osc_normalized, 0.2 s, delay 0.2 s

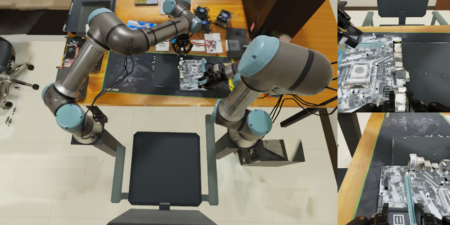R 294 -195 32, 0 73 -68, 100 0 0, 41. L 464 -86 35, -73 0 -68, 0 100 0, 19. Camera -273 -15 1066, 34 0 -94, 2 -100 1

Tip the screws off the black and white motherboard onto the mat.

[0.000, 0.000, -0.007, 0.000, 0.000, 0.000, 0.98, 0.000, 0.000, -0.007, 0.000, 0.000, 0.000, 0.99]
